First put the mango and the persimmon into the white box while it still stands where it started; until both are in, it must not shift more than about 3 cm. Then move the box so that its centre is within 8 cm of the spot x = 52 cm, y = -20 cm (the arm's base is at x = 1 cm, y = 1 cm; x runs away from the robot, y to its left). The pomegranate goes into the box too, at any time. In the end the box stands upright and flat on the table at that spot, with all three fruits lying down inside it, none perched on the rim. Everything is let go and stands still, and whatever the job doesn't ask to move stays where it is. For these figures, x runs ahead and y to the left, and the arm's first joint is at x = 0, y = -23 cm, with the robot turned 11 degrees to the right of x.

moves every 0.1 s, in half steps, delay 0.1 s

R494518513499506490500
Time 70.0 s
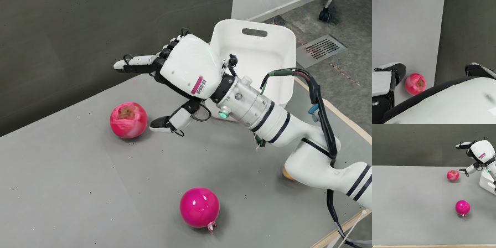C552 R480629364419558512454425548094e590638305

R488536526498510477500
R479562544495518463500
R476576560495524452500
R473588566494526446500
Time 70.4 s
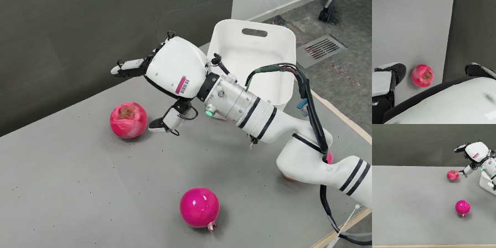C552 R477639371433572518445436554094e587636309

R473588568495528445500
R476588568494528446500
R475584565493526451500
R480564547495518463500
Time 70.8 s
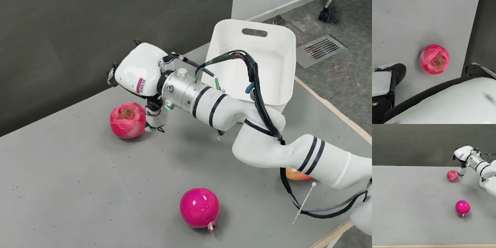C552 R472656385469592524437461567094e573632319

R485546531494514475500
R491522514497508486500
R496508502
hold
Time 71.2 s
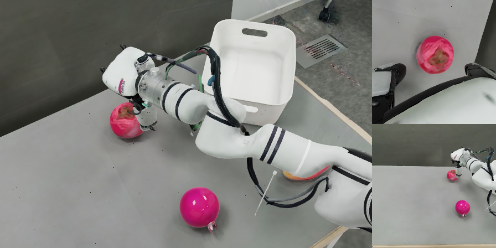C552 R470664390486596524438473573094e560629322

hold
hold
R494528506
R491556514
R492570512
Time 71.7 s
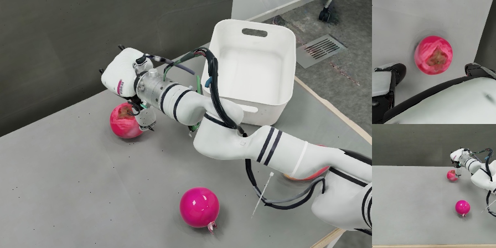C552 R469667391486596525437472573094e559630321

R494568510
R491554506
R492546505
R494522501498500503460
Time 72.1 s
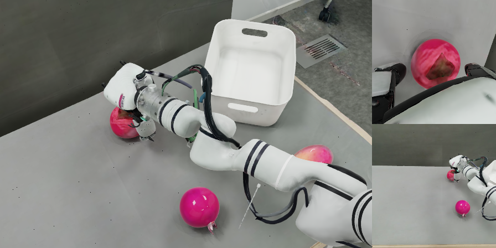C552 R468679394487596524437473573094e553633317

R498508499499500502460
R500500500500500500460
R498500499500500500460
R500500500499500502460
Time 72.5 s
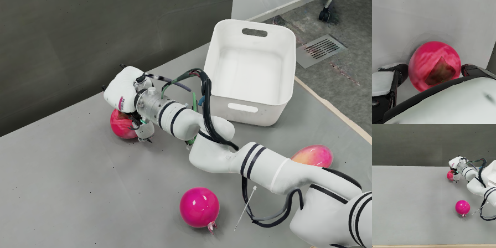C552 R467680394486596524438473573083e552633316

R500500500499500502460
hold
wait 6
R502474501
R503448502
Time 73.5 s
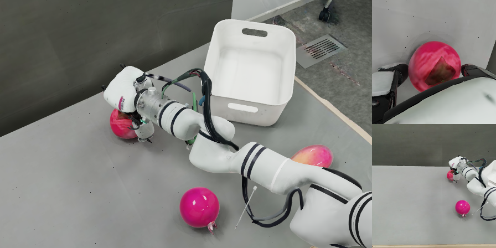C552 R467680394485596523438473574083e553633317

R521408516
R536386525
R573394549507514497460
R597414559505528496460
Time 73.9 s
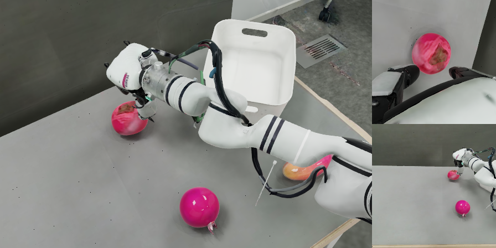C552 R473664396485596522439473575043e561626325

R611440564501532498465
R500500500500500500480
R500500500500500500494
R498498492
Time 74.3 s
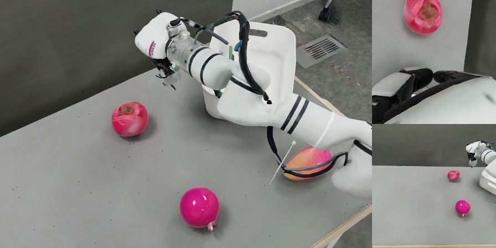C552 R484656404489596525448473581000e567622328

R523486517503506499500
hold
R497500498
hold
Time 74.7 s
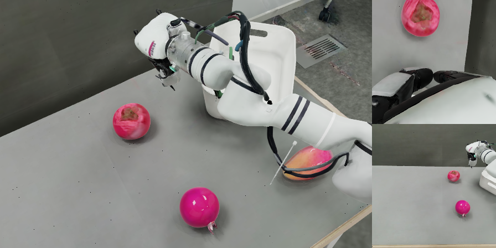C552 R486654404489596525449473582000e567622328

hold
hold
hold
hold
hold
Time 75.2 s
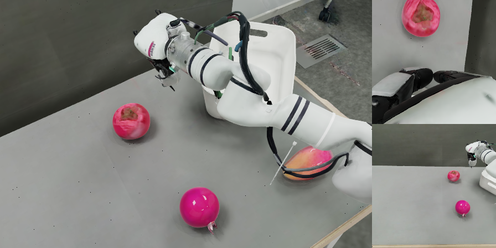C552 R485654404489596525449473582000e567623328

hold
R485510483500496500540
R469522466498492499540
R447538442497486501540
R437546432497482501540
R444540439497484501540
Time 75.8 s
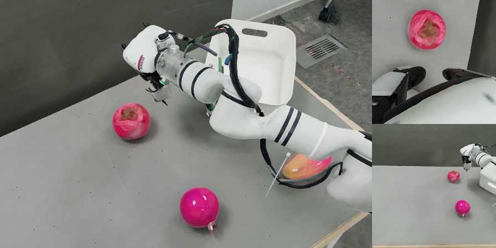C552 R478659397487596524444473578032e565625326

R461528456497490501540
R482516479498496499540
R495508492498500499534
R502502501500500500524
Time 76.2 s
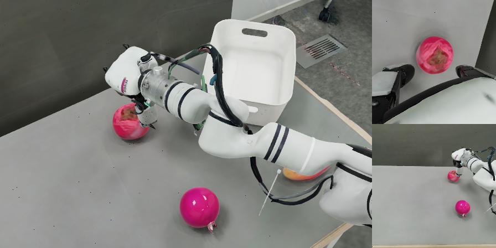C552 R471664389486596522439474575072e562628323

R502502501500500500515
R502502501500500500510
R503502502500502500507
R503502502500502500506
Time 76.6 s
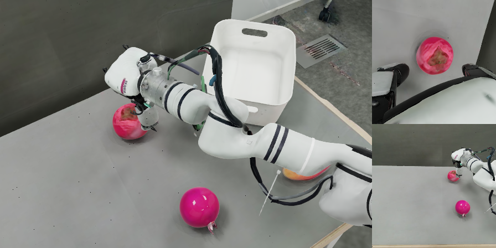C552 R471664389486596522439474575086e562629323

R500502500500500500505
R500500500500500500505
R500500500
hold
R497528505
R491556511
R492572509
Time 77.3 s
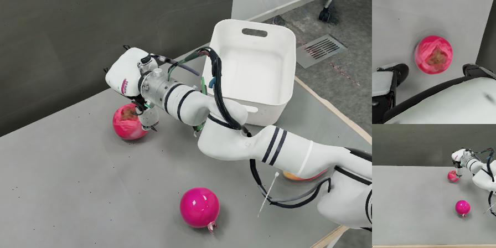C552 R471667391486596523439473575088e561630322

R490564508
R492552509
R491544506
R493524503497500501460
